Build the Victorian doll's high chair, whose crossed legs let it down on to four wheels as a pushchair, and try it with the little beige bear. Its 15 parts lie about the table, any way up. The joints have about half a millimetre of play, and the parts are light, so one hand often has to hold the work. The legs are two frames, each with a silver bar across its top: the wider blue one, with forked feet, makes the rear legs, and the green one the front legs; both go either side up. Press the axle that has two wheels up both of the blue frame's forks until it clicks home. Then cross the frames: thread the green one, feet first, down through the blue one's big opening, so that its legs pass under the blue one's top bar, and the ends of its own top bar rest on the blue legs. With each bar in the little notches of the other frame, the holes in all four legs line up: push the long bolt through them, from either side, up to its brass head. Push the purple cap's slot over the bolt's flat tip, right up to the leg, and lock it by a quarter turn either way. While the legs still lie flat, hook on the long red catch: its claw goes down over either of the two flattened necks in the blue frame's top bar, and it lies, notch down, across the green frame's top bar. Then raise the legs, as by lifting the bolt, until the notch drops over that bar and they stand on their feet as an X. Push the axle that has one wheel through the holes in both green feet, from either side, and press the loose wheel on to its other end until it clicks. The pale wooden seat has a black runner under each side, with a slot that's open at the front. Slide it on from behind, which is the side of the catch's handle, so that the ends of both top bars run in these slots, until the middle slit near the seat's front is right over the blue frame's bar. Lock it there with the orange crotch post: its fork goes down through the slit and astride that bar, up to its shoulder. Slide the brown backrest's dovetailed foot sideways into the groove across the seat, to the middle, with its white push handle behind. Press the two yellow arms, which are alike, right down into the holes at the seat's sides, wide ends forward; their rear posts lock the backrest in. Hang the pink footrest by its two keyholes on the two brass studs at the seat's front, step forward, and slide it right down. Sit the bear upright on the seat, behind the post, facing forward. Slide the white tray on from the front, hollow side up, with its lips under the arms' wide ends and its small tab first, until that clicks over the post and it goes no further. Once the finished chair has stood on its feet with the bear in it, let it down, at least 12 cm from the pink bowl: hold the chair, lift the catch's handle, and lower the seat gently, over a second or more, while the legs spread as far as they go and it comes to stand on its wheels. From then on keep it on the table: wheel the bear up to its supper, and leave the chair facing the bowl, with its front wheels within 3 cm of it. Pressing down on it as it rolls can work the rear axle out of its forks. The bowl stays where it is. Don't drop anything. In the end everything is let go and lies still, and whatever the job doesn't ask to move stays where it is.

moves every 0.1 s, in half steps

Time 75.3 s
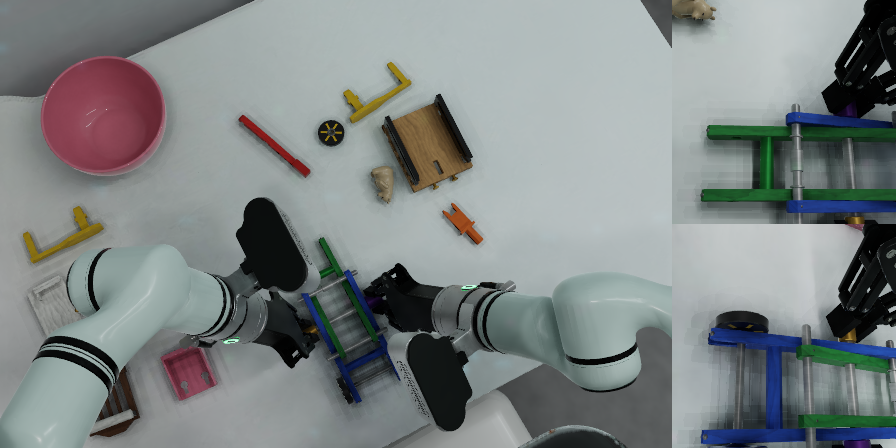C576 R510730284451585520459457581016e600643276 L491730273540592498546479414011e443629230

R499500502468500484490 L497500505527500514490
R499498502464498482490 L495500504531502514490
R499498502464500482490 L495500504531504514490
R498498504464502482490 L495500506533504515490e474494476
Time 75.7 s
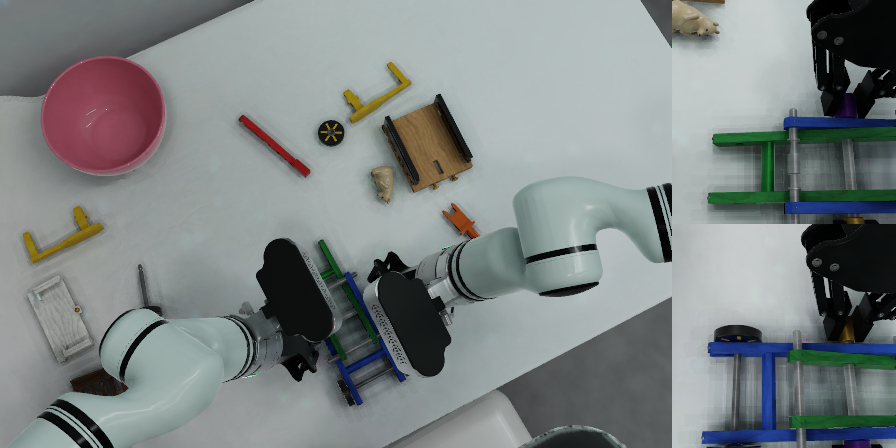C576 R510730283461592500455481587016e592633291 L491730273532594514547497412012e436628223

R499498506465502480490 L493500510532504516490e484508469
R499498506467502481490 L493500510532504516490
R499498506467502481490 L493500510532502516490
R499498502464502482490 L493504505531502518490
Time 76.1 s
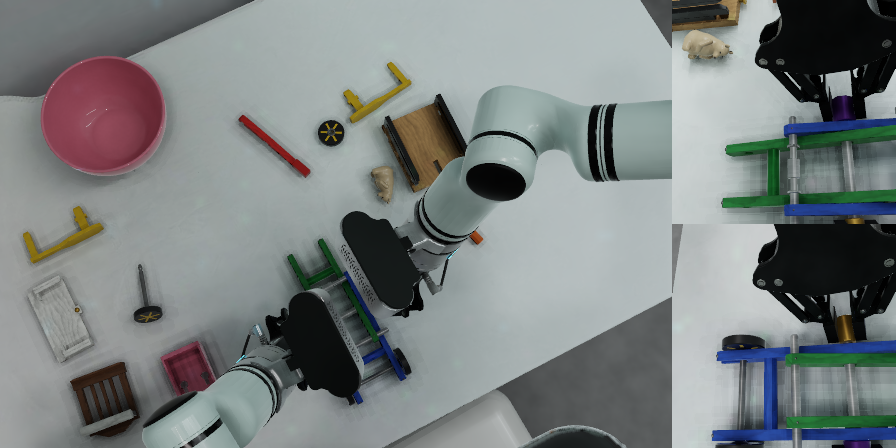C576 R511730283474593476453509588016e579627298 L491729273523591535546522414012e434633215

R499498502463504481490 L491504504531502518490
R498498499463504479490 L492506503529502517490
R496498498463504479490 L487506503524502514490e610594332
R497498496478504486490 L488508501516500513490e696602301
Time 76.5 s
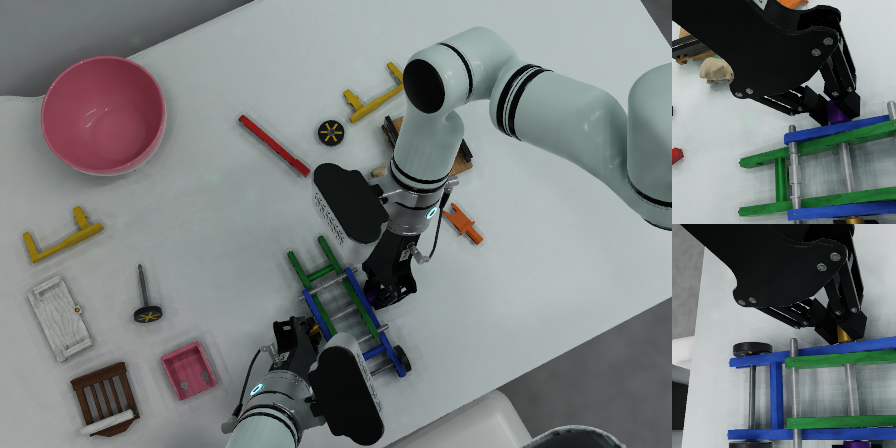C576 R511730284485588455455534583016e558628293 L492729275515584552537544418012e441645197

R498498495493504496490e433498468 L489512495498488499490e655568372
R499498493505502503490 L489514490486486493490e576526465
R505498498506500505490e579502534 L493512492488492494490
R515498501 L495510497
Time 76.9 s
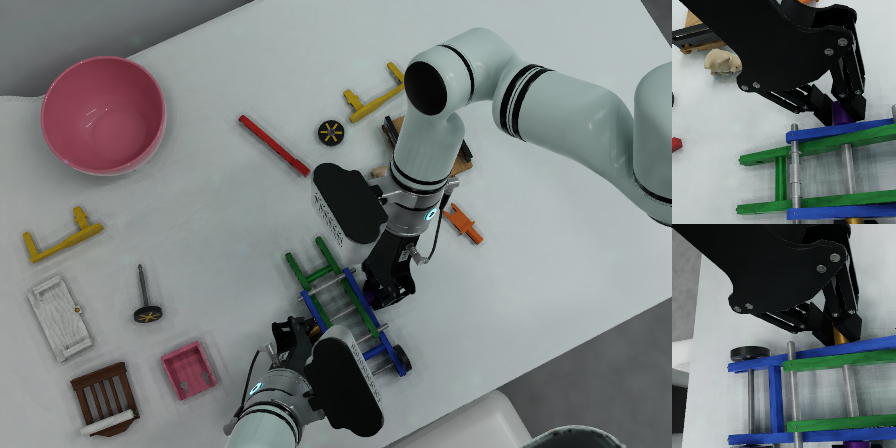C576 R511730284484588455457534583016e559628293 L492729274515585551543541420011e459653183

R513500502 L490510497
R512500504 L488510496e476494512
R510500503 L488512496e476494512
R508502502 L485510499499504506490
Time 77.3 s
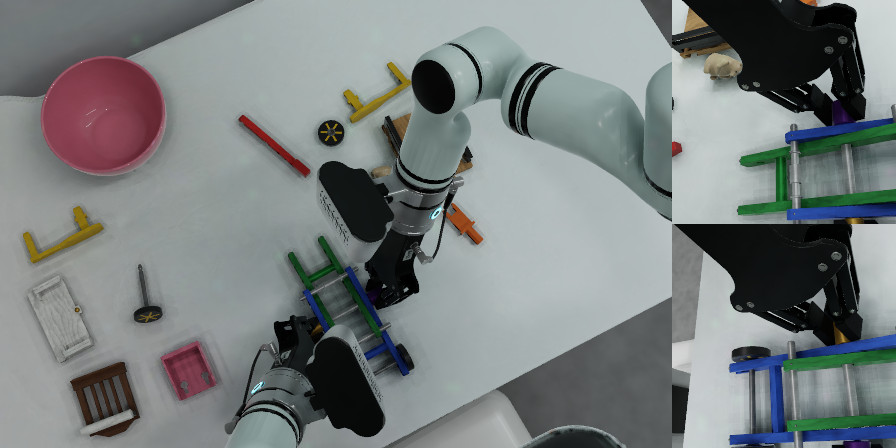C576 R511729284483588455457534583016e561628294 L492728275516585551543541419011e456652185

R508502502 L487510495
R509500500 L489510495
R509500500 L491508495
R509500500 L491508495
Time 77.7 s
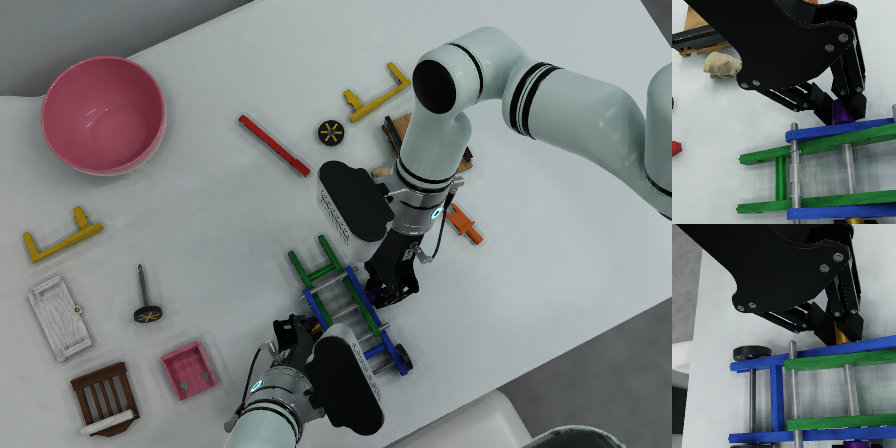C576 R511730284483588455457534584016e562628294 L492729275515585551542541419011e456652185

R506500501 L491506495
R506500501 L491504495
R506502501 L491504495
R492500498 L508498502
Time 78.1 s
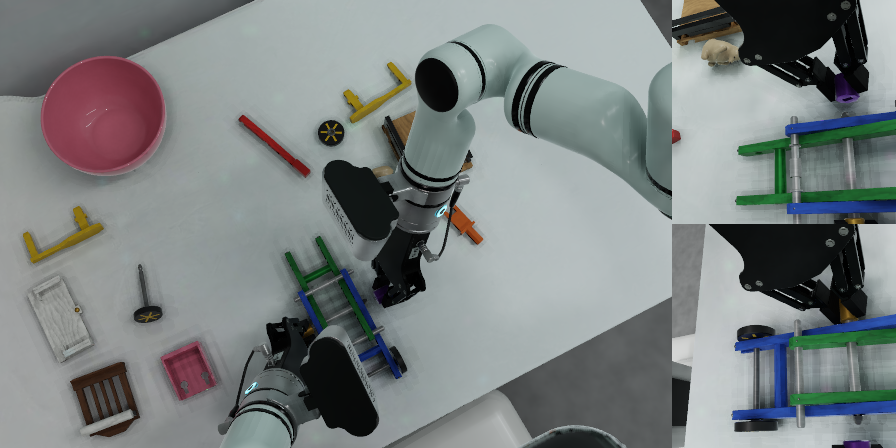C576 R513730284485588455457535583016e562628294 L490730274513585550542541419011e455652185

R492498498 L508498502
R494498499 L508498502
R496500500 L506498501
L506498501
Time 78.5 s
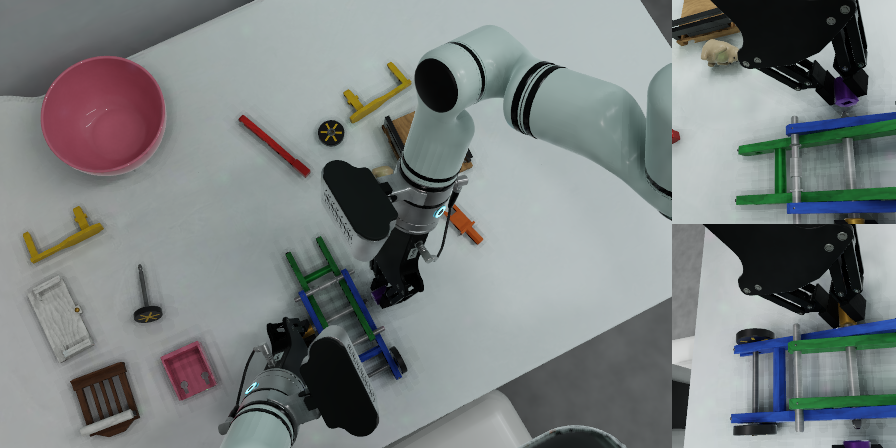C576 R513730284484588455457535583016e562628294 L490730274514585550542541419011e455652185

L506498501
L504498500
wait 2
R504500502
R507500504
R509502505
